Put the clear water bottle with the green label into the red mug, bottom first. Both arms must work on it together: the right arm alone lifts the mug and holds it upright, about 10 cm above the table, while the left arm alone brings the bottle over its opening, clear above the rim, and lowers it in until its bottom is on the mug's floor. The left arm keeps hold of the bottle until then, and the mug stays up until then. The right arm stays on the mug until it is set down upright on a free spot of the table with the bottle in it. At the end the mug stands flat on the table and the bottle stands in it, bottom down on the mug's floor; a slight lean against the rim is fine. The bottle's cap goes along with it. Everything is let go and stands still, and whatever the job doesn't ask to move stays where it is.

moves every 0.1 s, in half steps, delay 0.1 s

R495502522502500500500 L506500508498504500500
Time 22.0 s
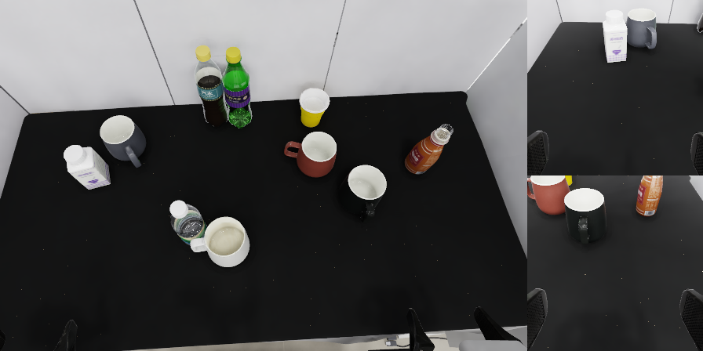C565 R571645257500550586600500500101 L412643252487548586599501515101

R490504544504498500500 L509502518496508498500
R484506567508498500500 L515502529494514498500
R484506583510498501500 L520502539494518498500
R488504575510498501500 L520502537494516498500
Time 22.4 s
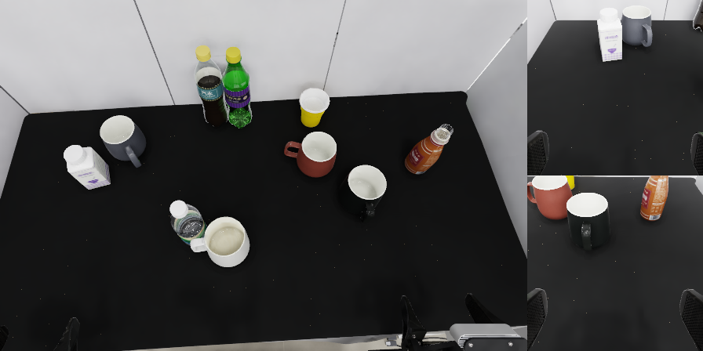C565 R570646262499549587600501501101 L413643253489550586599501512101

R490502578510498501500 L522502537494514498500
R494504582512498501500 L524504539494516498500
R495504588512498503500 L528504542494518496500
R495504590514498503500 L532504544494520496500
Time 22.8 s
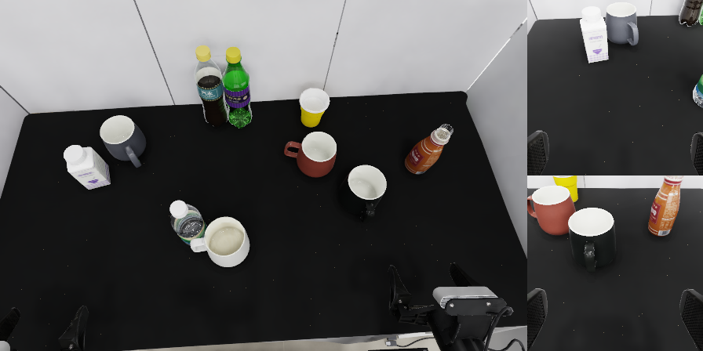C565 R567648277497546589600502503101 L416643259497553584600501503101

R495502592514498503500 L534504544494520498500
R495502588514498503500 L532504544494518498500
R491502588514502503500 L536504544494518500500
R489504590514504501500 L540504546494520500500
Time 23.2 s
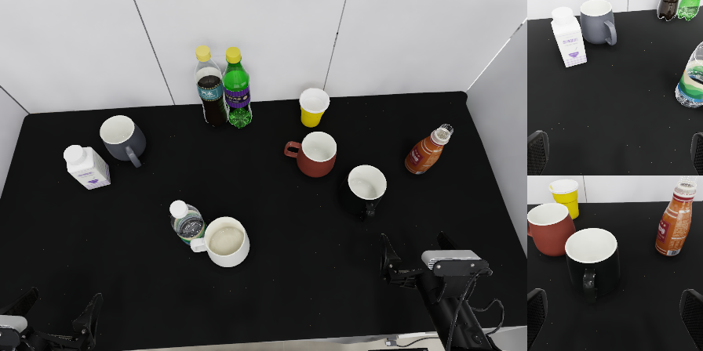C565 R567650289495542591600504504101 L420644265506556582600500493101

R490502582512506501500 L538500544496518500500
R484496573512506501500 L542498542496518498500
R489496554508510496500 L532494530500512498500
R485494559508514496500 L534494530500512498500
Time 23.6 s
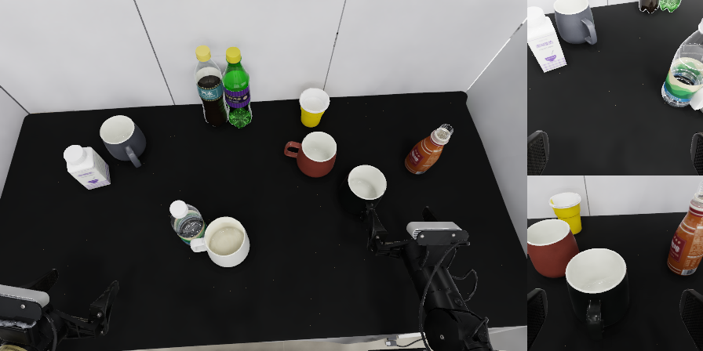C565 R564652302494537593600507504101 L425645271513560579599500483101

R482496567506518496500 L536494534500512498500
R472496575506520496500 L540494540498514500500
R462494574506522494500 L544494540500514500500
R458496572504524492500 L546494540500516500500
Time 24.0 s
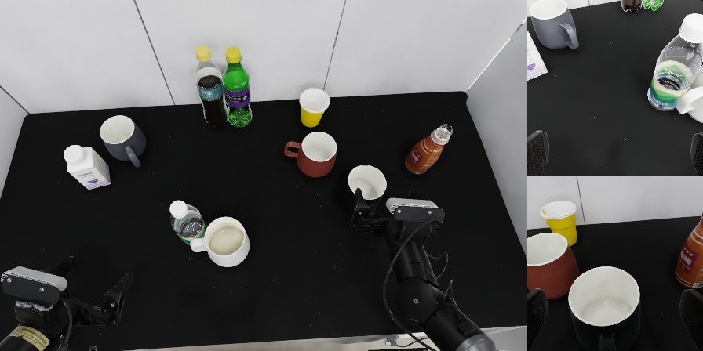C565 R558654314502536593600506496101 L432646276520562576597499475101

R454494568506526492500 L548496539500514498500
R449494563504528494500 L548496539500514500500
R447494559504528494500 L550496537500516500500
R445496557504528494500 L550496539500514500500
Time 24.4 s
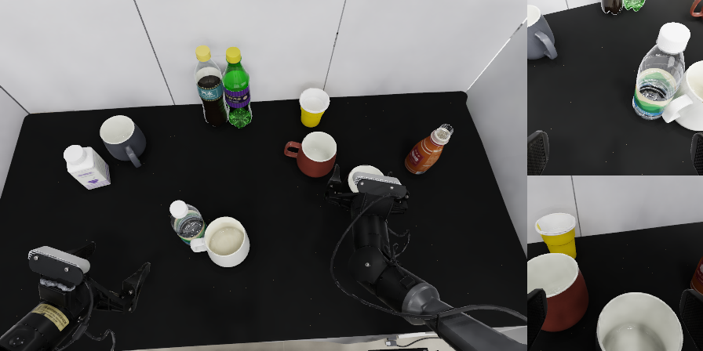C565 R550654324513535593599504484101 L438646280525563573595499468101

R443496555504528492500 L550496537500514500500
R445498549502528492500 L550496535502514498500
R466498532502520494500 L537496526502510498500
R473498525500516494500 L535496522502508498500
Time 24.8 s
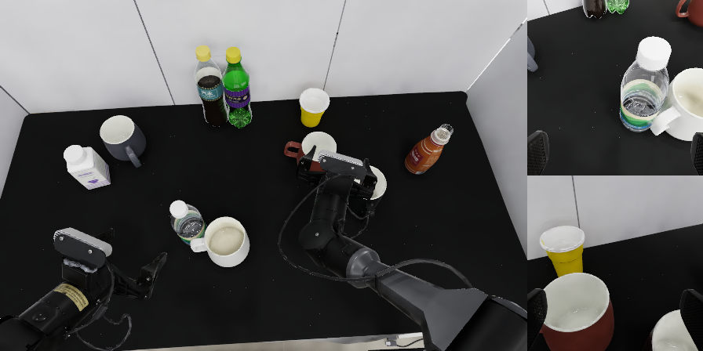C565 R538654334529532590595502469101 L445647286530565570592500461101

R475498525502514494500 L535496520500508498500
R473498525502514494500 L533496522502508498500
R475498521502512496500 L529496520502506498500
R481498517500510496500 L525496517502506498500
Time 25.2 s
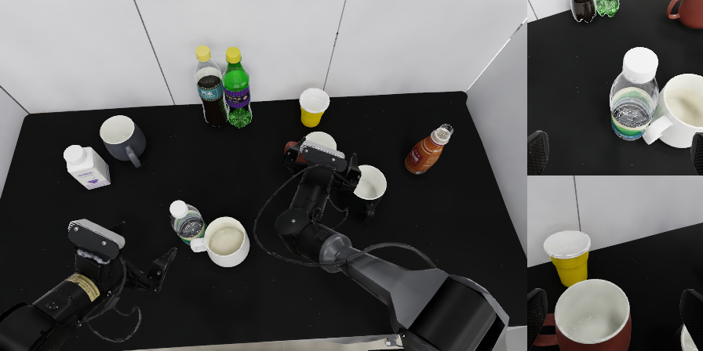C565 R533654338536531588592501462101 L449647288532565569591500458101

R485498513500508496500 L523496515
R487498511500508494500 L521496513502506500500
R489498511500508494500 L523496513
R487498511500506496500 L521496513
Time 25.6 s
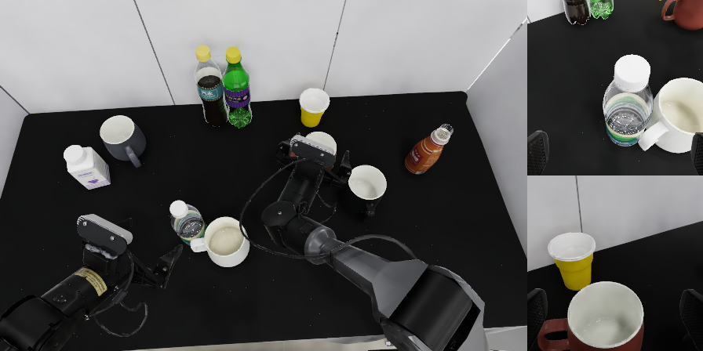C565 R530654340540531586590500457101 L452647290534565568590500456101

R487498511502506496500 L521496515502504498500
R491498510502504496500 L517498513
R498498506 L514496509
R500496504 L512494507
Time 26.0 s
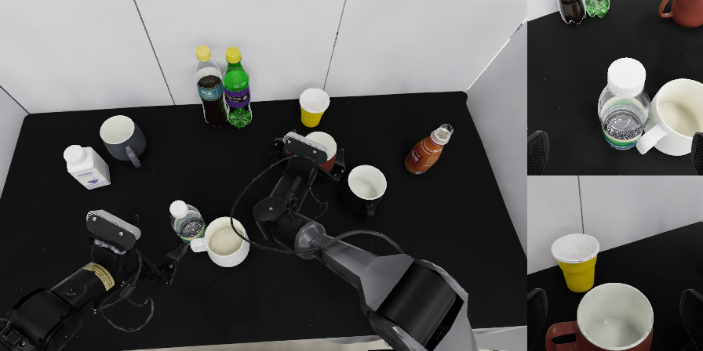C565 R528655342543530585589500455101 L453648291534566567589500455101

R502496502 L510496507
R502496502 L510496507
L510496507
L508496504
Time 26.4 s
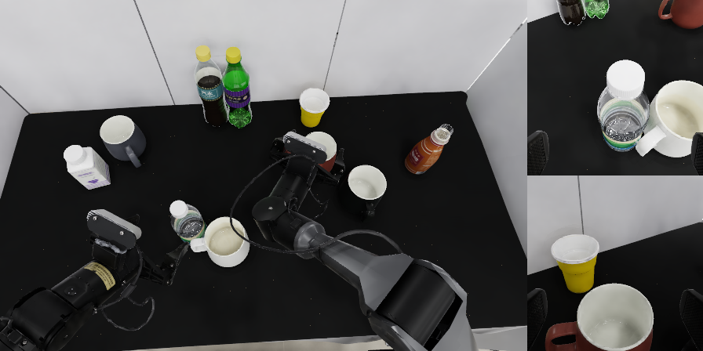C565 R528654342543530585589499455101 L454648292534566567589500454101

L506498502
hold
hold
hold
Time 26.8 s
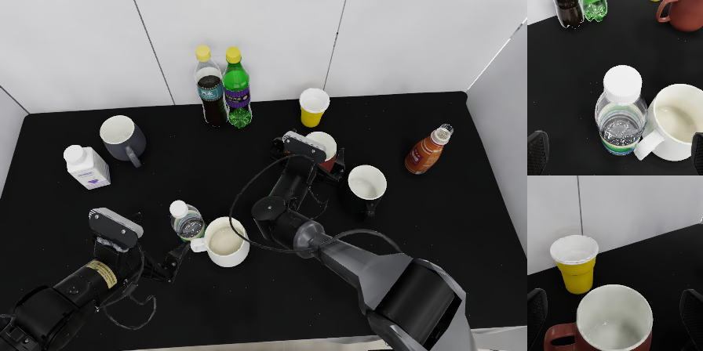C565 R528654342544529585589499455101 L455648292535565567589500454101

hold
R504516508 L509514513
R509532517 L517528525
R515544525 L522538535
R517548527 L520542535500502502500
R513540521 L513534525
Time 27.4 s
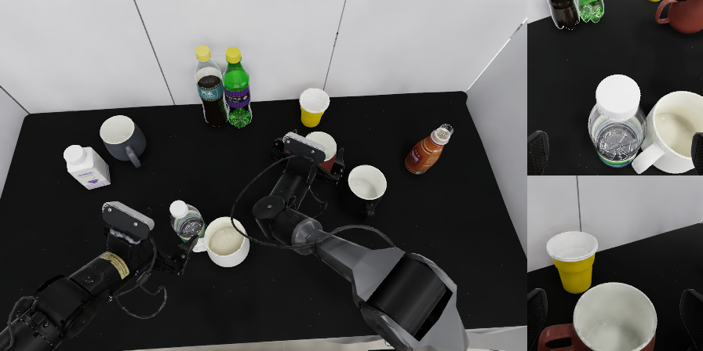C565 R530658344544528585589498454101 L458651296536565567589499453101

R509536515 L507532520
R507532512 L503528518
R507532512 L503528516
R507526510 L499524512
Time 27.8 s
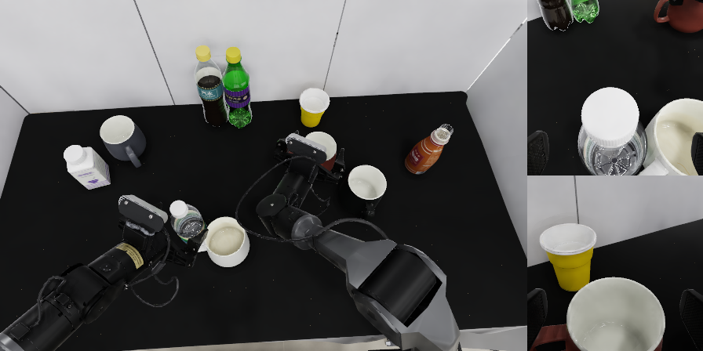C565 R531663346544528585589498454101 L461655300537565566588500452101

R506524508 L497520510
R506522506 L495518510
R506522506 L495520510
R506520506 L495518510
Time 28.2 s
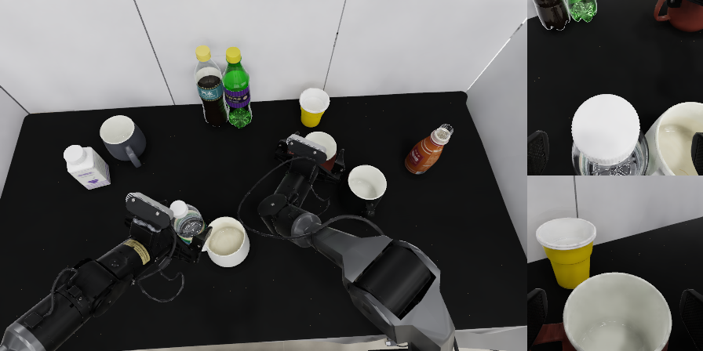C565 R532666348544528585589498454101 L462658302537565566587500451101

R506518506 L496516508
R506518504 L494514508
R504514504 L492510506
R504512502 L492508504
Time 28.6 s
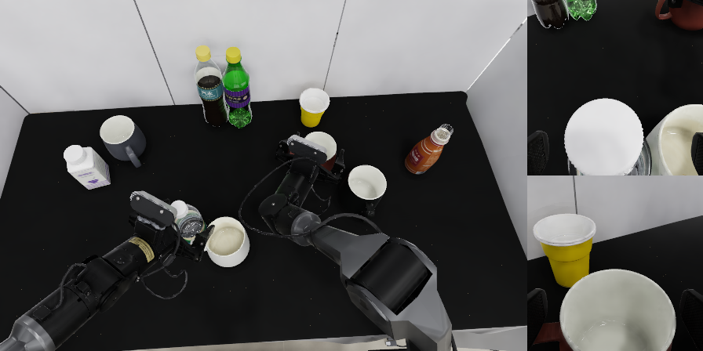C565 R532668349544528585589498454101 L463660303537565566587500452101

R504510500 L490506501
R504508500 L490504501
R504508500498500502460 L490506501500496500460
R504508500498500502460 L492504500500498502460
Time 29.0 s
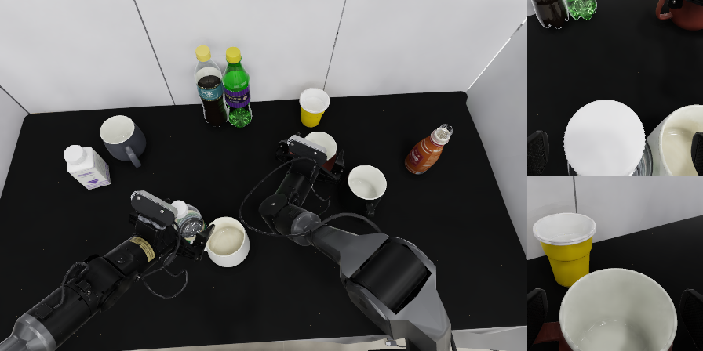C565 R532668349544528585589498455094 L463660304537565566588500452094

R504506500498500502460 L492506500498498502460
R502506500498500502460 L494506498498498502460
R502506500498500502460 L496504496498500500460
R502506500498500502460 L498504496498500500460
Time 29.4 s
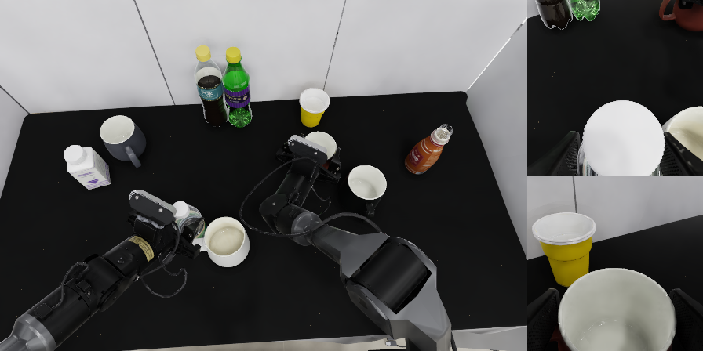C565 R532668349544528585589498455082 L462660304536565567588500453055

R502506500 L498504496498500502460
R502506500 L498504496
R502506500 L498504498
R502504500 L498504498
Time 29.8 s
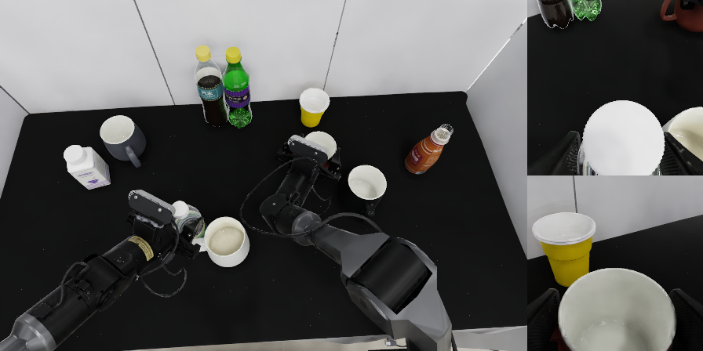C565 R532668349544529585589498455082 L462660304536565567588499453055

R502504500 L498504498
L498504498
L498504498
L498504498
L498504498
L498504498
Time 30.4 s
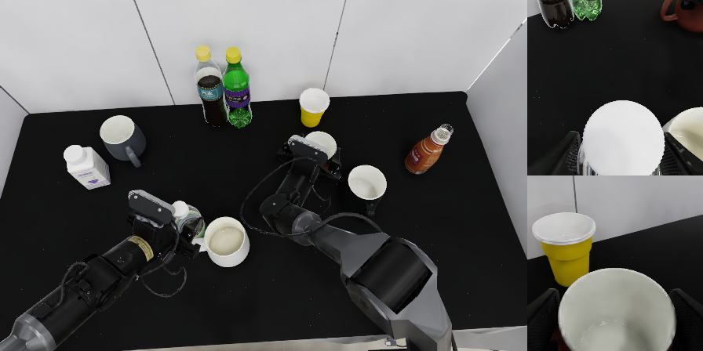C565 R532668349544529585589498455082 L462660304536565567589499453055

hold
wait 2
R496490496500492500490 L496490500
R492476492500484500490 L494476504
R487460483500474500490 L492450508
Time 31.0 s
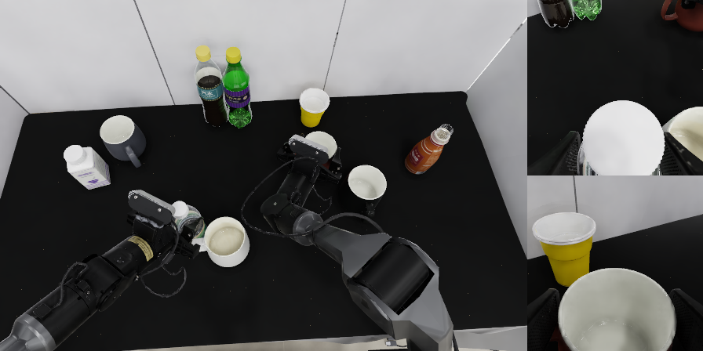C565 R532668349542530586590498456082 L462660304536566566588500453055

R479446479500466498490 L493424516
R471432472504456496490 L497394520504502494490
R467416472508450496490 L507364528513504489490
R467410472514450499490 L515348529519506485490
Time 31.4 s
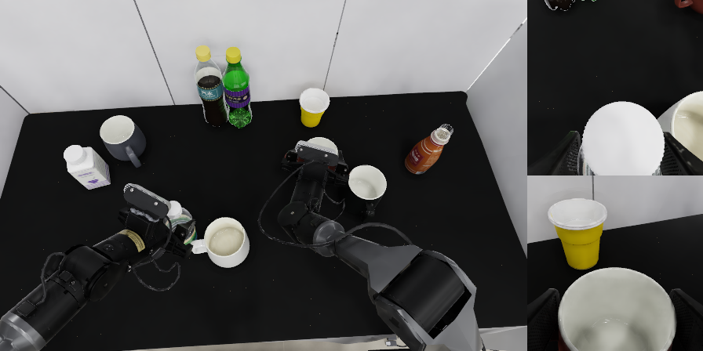C565 R532668344526537589596498473082 L459656303532574559587501452055

R469404472518452499490 L519350527519506485490
R473412481520466499490 L517378521517504487490
R473420477520466499490 L521380517517506487490
R471424472520462499490 L525376513517508487490
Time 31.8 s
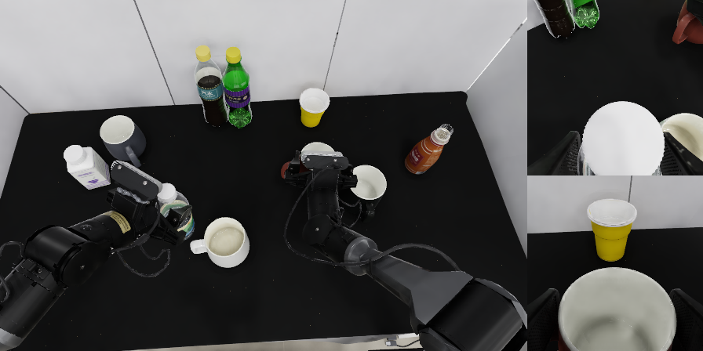C565 R529663339504539592600499496082 L460642304535573558585501448055

R475428477520468499490 L525386513517508487490
R471428472522466501490 L538388510517510485490
R470428466522462501490 L548390505515514487490
R473428473522468503490 L548404505515512487490
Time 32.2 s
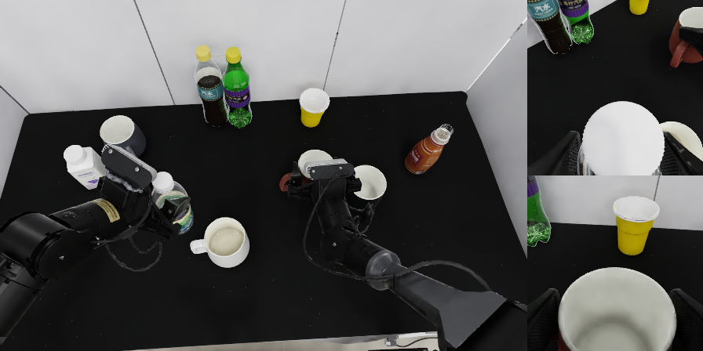C565 R527662332487540591599501514082 L462630304538573557583501444055

R470430466522464503490 L560404497515516485490
R466428460524462503490 L571406492515518485490
R468430466524468503490 L562416495515516485490
R464428462524466503490 L571418492513516485490
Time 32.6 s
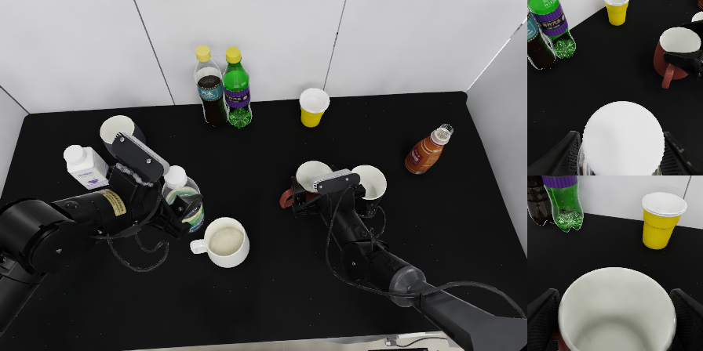C565 R525661325471541586595502531082 L470622302543573553577501436055

R462426456526462505490 L579420488513518485490
R466426464526466507490 L571426490513514485490
R460428460524464507490 L573428488513514485490
R456426452524462509490 L579428486513516485490
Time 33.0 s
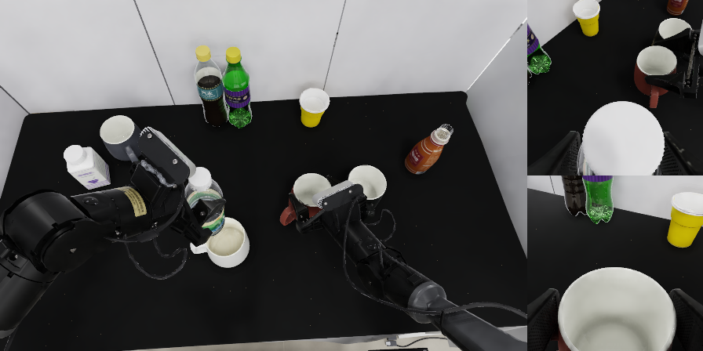C565 R523660317458541581589503545082 L480618299549573548570500428055

R458428460524466509490 L569432490513514485490
R456426454524464509490 L573434486513514483490
R453424445523460511490 L581436484513516483490
R456426452521464511490 L571438488511514483490
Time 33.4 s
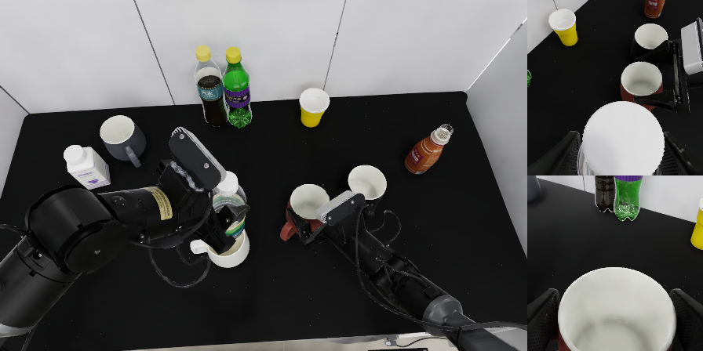C565 R521659311448541575583503556082 L488615296552573544564500423055

R453424441521458511490 L577440486511514481490
R451422435521456513490 L577440484511516481490
R451424435521458513490 L575440484511514481490
R451428437519458513490 L567442485509514480490
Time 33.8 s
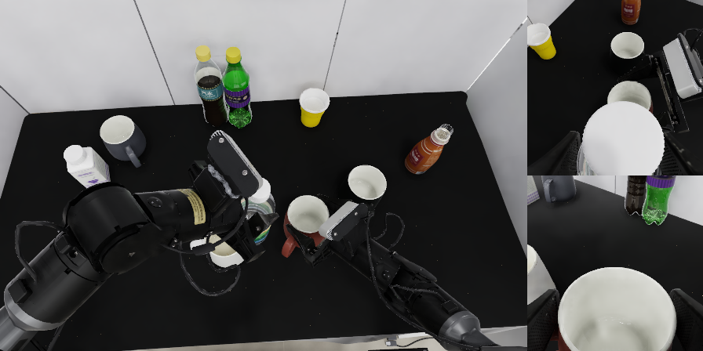C565 R519655302436539566572503569082 L500614293557573538555501417055

R457430444517462513490 L561444487509512480490
R461434446515466513490 L555444489509512480490
R463438450515468511490 L549444489509510480490
R466442458513472511490 L541444490509508480490
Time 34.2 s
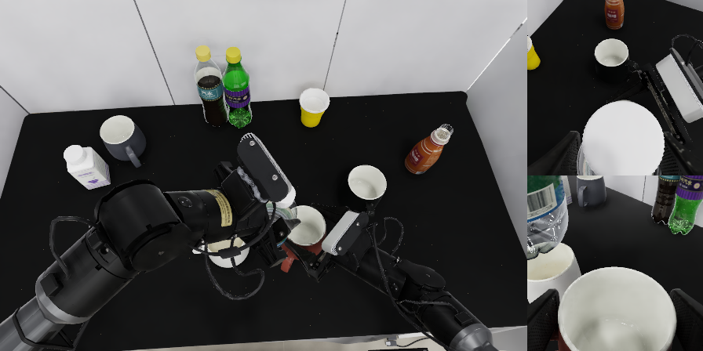C565 R516652295427537558563503577082 L508614291559573534551500414055

R470444464513474511490 L534444492509506480490
R472444466513476511490 L534444494509506480490
R472444466516476509490 L534446494509506478490
R472444464516476509490 L534446492509508478490
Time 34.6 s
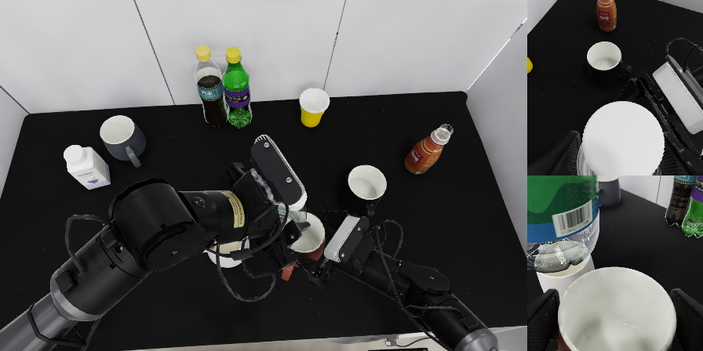C565 R515651292424537554559504581082 L510614290559574533548500412055

R472444464516476509490 L536444492509508478490
R472444470514480509490 L532442494509506478490
R473448477514482509490 L526442493509504478490
R475448481516484509490 L520444495509502478490
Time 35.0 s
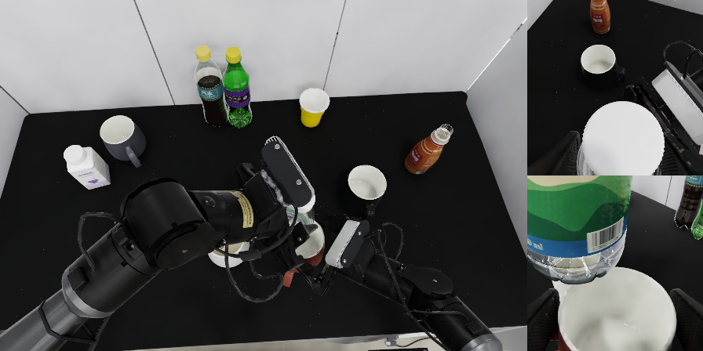C565 R515650289421537550555504583082 L513614290560574531546500411055

R475448483516484509490 L518444495509502478490
R475448483516484509490 L518444497509502478490
R475448483516484509490 L518444497509502478490
R479458485514486509490 L514448499509502480490
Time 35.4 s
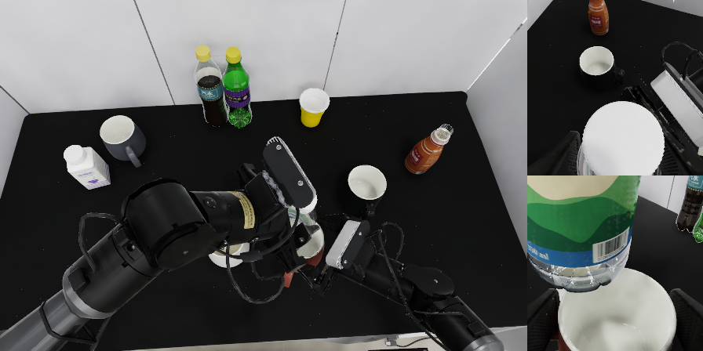C565 R514647289420534549553503584082 L514613289562572531545500411055

R487476489508492504490 L510458499507500486490
R494490494 L504474498504500492490
R498496500 L500486500
hold
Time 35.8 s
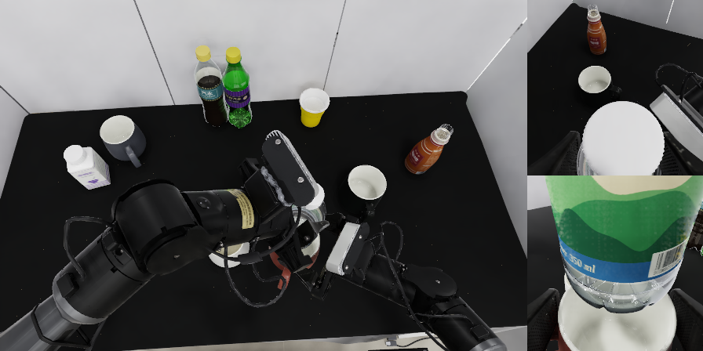C565 R512643287417530546549502587082 L516608289566567533544500410055

hold
R502502504
R502502504
hold
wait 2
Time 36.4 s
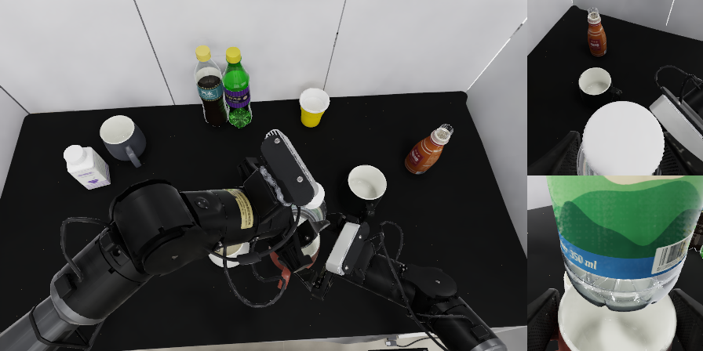C565 R512643287417530547549501587082 L516607289567566533544500410055

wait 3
L502510500
L504518500
L504530500
L504538500
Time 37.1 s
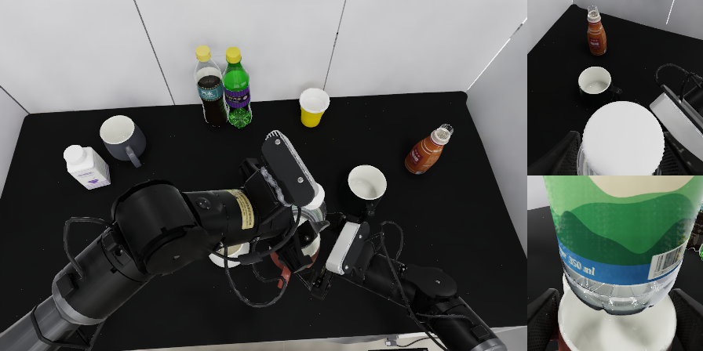C565 R512643287417530547550501587082 L516608289567567533544500410055

L504546498
L502550498
L502558498
L502562498
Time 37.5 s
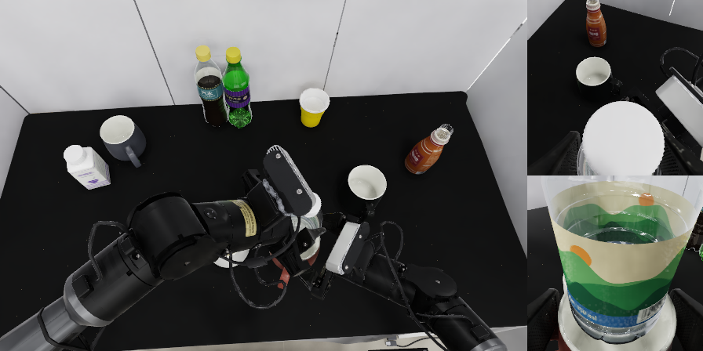C565 R512643287417530547550501587082 L516617289566568533545499411055

L502540500
L502538500
L500534500
L500534500
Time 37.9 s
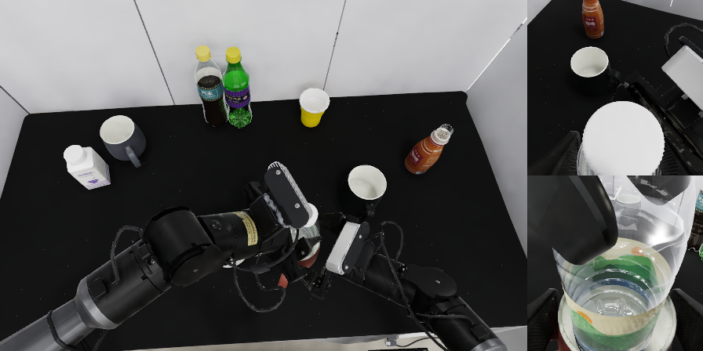C565 R512643287417530547550501587082 L516625288566568532544499410055

L500532500
L500526500
L498522500
L498518500
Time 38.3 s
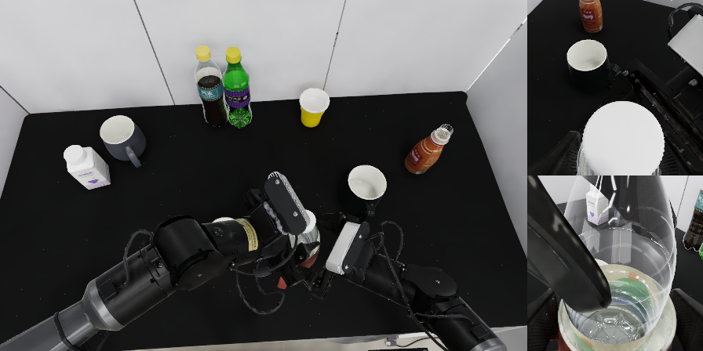C565 R512643287417530547550501587082 L517631288566568532544499410055

L498510500
L498510500
L498512500
L498514500
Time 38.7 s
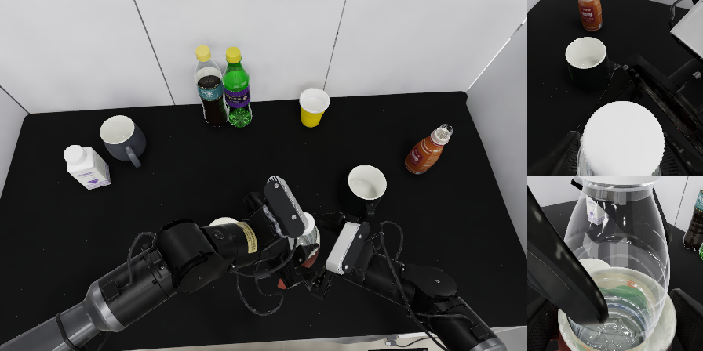C565 R512643287417530547550501587082 L516633288567567532544499410055

L498514500
L498516500
L498516500
R500496498 L498516500
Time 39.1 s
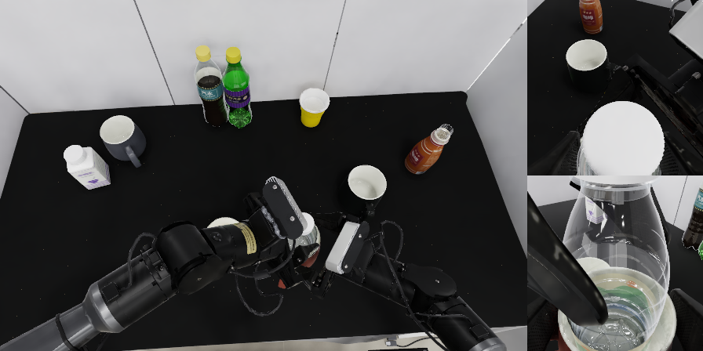C565 R512644288417531547550501587082 L517633288568566533544500410055

R500496498 L498514498
R498498496 L498516498
R498496496 L498514498
R498498498 L496514500
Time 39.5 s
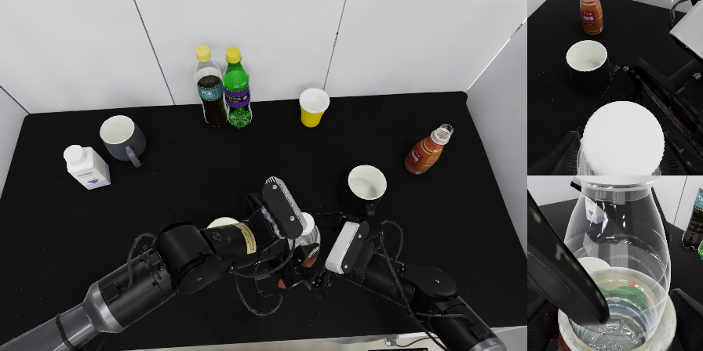C565 R512644288417531547550501587082 L517633288568566533544500410055

L498514498
R500496498 L498512498
R500496498 L498512498
R498496498 L498510498
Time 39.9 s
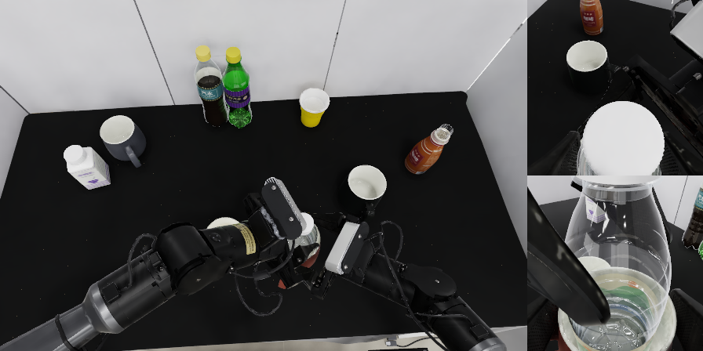C565 R512644288417531547550501587082 L517633288568565533544499410055

R498496498 L498510498
R498496498 L498508498
R500496500 L498508500
L498508500
L498508498
R498496498 L498508498
R498496498 L498506498
L498506500
L498506500
L498506500
L498506498
L498504498
L498504500
L500504498
L500504498
L500504500
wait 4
L500502500500500500517
L500502500500500500517
